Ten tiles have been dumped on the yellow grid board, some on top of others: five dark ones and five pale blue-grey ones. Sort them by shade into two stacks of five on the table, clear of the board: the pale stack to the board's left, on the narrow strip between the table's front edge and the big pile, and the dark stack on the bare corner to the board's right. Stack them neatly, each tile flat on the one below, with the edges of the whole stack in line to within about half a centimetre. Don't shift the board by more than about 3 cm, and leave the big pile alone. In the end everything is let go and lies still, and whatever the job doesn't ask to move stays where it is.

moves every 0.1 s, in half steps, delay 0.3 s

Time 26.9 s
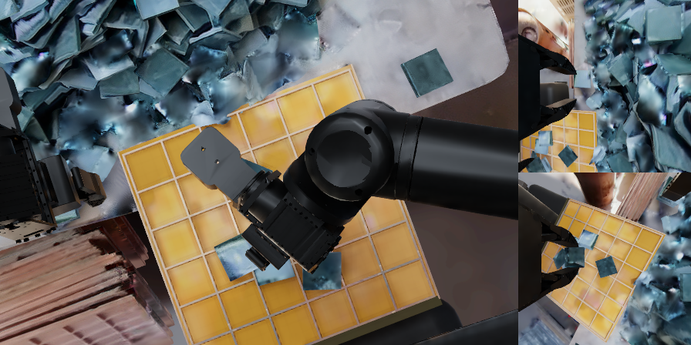C580 R516738280497600502570501571046e588647271 L452739280502600502593497536058e439645210

R592494593498522499500 L608500470503496499500e563534459
R595498596498522499500 L609504469503496499500e565530459
R595502599500522500500 L610510467501494498500
R596506597500522500500e533476515 L606512470500494500500
R589512589499520497500e517482515 L602516470
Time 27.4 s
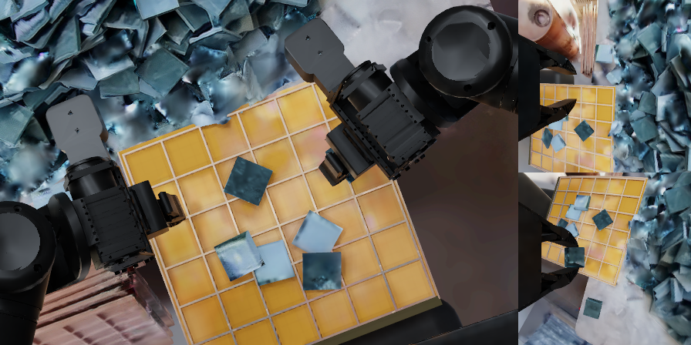C580 R537736301498600500582502558046e603641277 L475738274501600504592497540058e449651201

R580516581498520499500 L591520474501496498500
R554518555498512499500 L559522481
R536516536501508498500 L539520487
R510510511 L515510496e496500505
R502504501 L510502498e491498505
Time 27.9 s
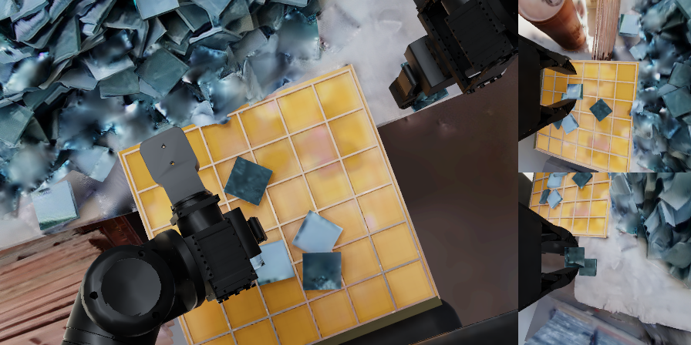C580 R558740323498600500590502543046e608636281 L497743268501600505590497544058e461655195

R496500500
R496500500
R496500500
R496500500
hold
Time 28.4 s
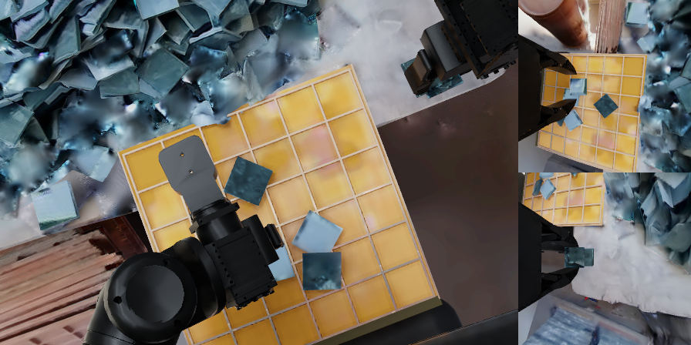C580 R559741323498600500591502542046e607635283 L498744267501600505590497544058e461655196

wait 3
R495510506 L502514501
R492520514 L502530501499500497500
R493522515501502498500 L503536499
R497522512 L502534501
R498516504499500497507 L504524502
R500510500 L504516502e490498513
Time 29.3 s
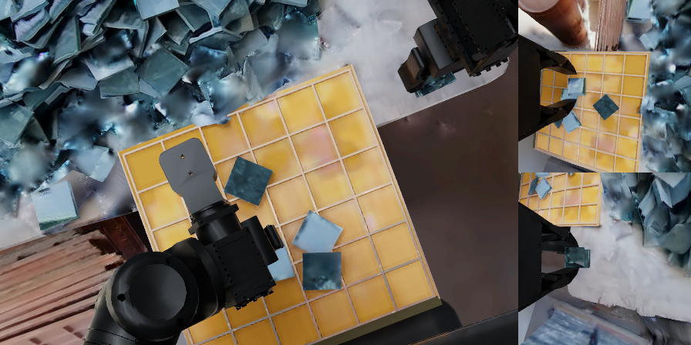C580 R558744326499600500591501542046e605636284 L498749267502600505590496544058e461655197

R500504500500500500514 L504508502500498500483e486496511
R503502499500500500506 L498504499500500500483
R503500499500500500510 L498502499500500500487
R503498499500500500505 L498502499500500500495
R497484497 L498488499500500500495
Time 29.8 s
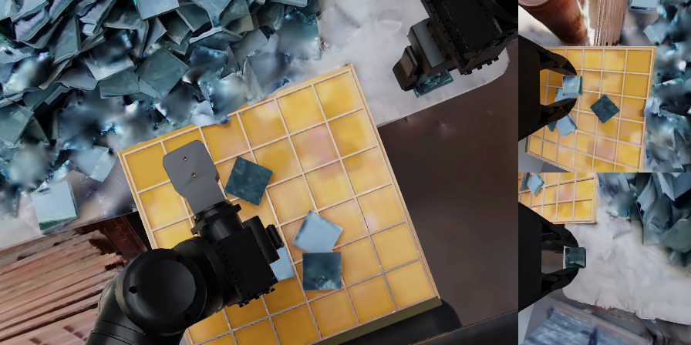C580 R557747326499600500591501542053e602636285 L499752267502600505589496545047e460655199

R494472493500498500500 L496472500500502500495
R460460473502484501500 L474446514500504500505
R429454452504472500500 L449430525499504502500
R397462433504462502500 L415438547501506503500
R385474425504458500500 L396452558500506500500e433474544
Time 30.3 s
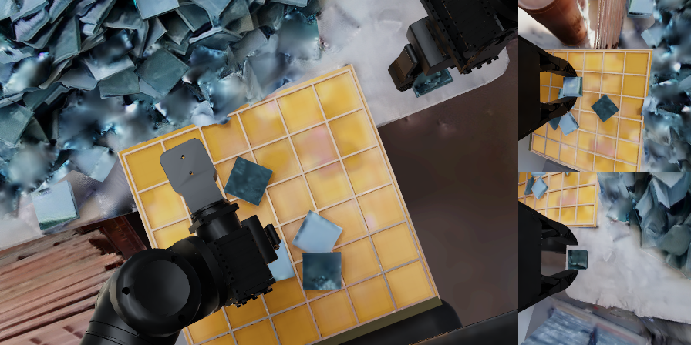C580 R555742325500600501589499546057e601637284 L497747267503600503590496543047e457654200

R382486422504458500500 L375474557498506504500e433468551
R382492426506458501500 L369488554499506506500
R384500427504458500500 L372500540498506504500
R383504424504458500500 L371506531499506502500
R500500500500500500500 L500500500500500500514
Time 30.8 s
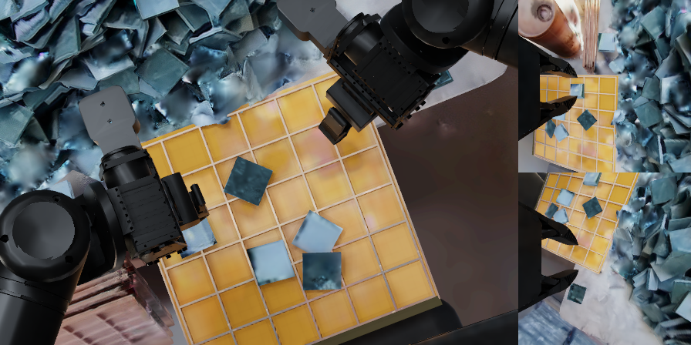C580 R524736305499600506565496576057e592640282 L469737280501600502593498537042e444649207

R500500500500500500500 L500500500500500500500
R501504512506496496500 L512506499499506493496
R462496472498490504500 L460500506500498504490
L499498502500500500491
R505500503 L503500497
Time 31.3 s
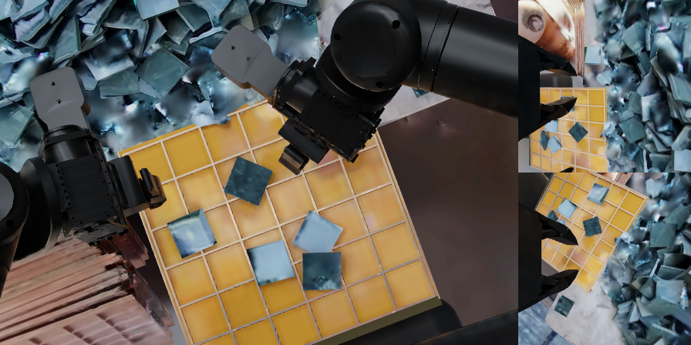C580 R514736299498600507556495582057e584642281 L459738282501600502594498535051e440646211

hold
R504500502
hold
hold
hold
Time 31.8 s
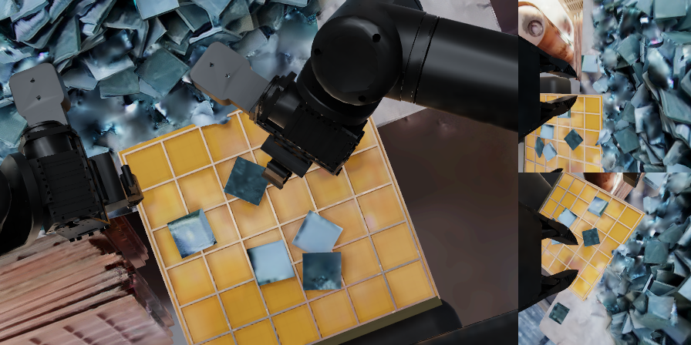C580 R515736299498600508556495583057e582642281 L459738282501600502594498535043e439645212

hold
L515500496503498499516
L527500490504498500516
L560504475511496501513
L584506466515492500505
L600514455513492500500
L598520459513492500500
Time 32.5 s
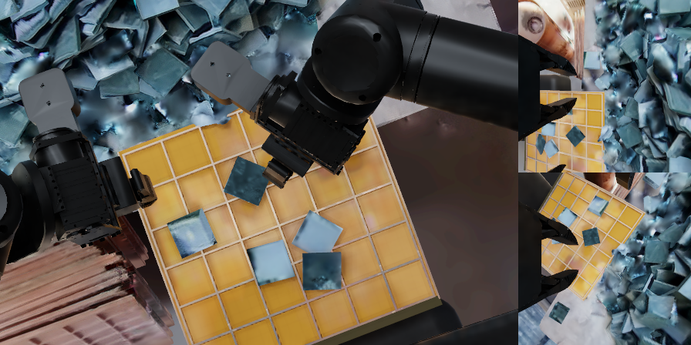C580 R515736299498600508556495583057e582642281 L467738280500600508593497538057e442647206

L572524473510496498500
L541526483505498498500
L511516496
L506506496
hold
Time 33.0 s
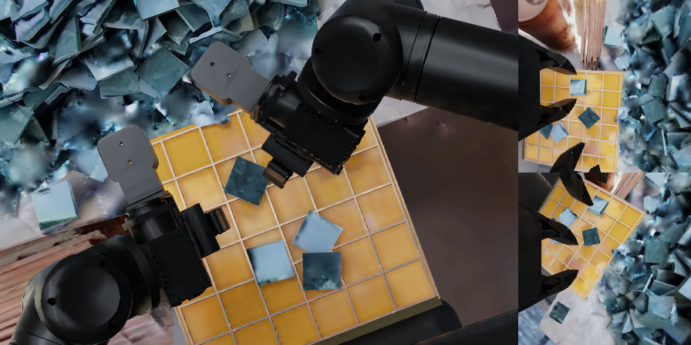C580 R515736299498600508556495583057e582642281 L483743274499599517591494542057e448652195

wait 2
L503516503
L503532503498502499500
L503536503
L499532506
L500524504
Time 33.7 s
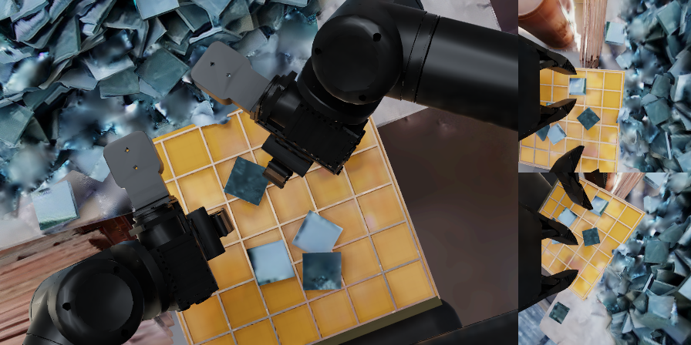C580 R515736299498600508556495583057e582642281 L484747274500599516591493541057e450652196

Re502490514 L498516504
Re501488516 L500508504500500500484
R502500505 L501502503500500500484
L501500503500500500487
L499500502500500500495
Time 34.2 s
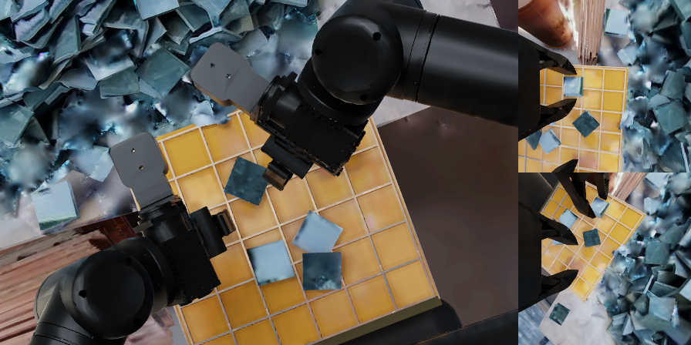C580 R515736299498600508556495583057e582641282 L484752274500599515591494541055e451653198

L497486501500500500495
L496470498500500500495
L477442507497502501505
L457424513493506501500
L419434542493506501500
